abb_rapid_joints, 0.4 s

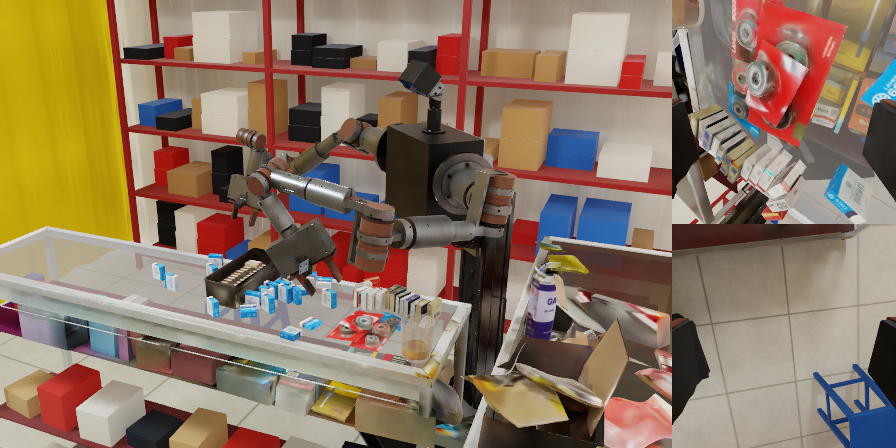R joints -62 44 97 -118 56 126 -8, 459 -446 14, 25 2 -97, 62 -77 14, 72. L joints -10 62 1 -70 -114 125 -116, 436 379 126, -48 27 -84, 69 -48 -55, 72. Camera 896 1742 801, -32 -88 -34, -94 34 0
T_ROB_R: MoveAbsJ [-62.5,44.1,97.0,-118.4,55.8,126.4,-7.9], vmax, fine, tool0;
T_ROB_R: g_MoveTo 72.0;
T_ROB_L: MoveAbsJ [-10.1,61.7,1.1,-69.8,-114.3,124.7,-115.7], vmax, fine, tool0;
T_ROB_L: g_MoveTo 72.0;

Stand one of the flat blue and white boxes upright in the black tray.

T_ROB_R: MoveAbsJ [-62.0,44.2,96.8,-118.1,55.7,126.5,-7.9], vmax, fine, tool0;
T_ROB_L: MoveAbsJ [-10.2,74.0,23.5,-49.9,-115.1,122.1,-137.1], vmax, fine, tool0;
T_ROB_L: g_MoveTo 71.4;
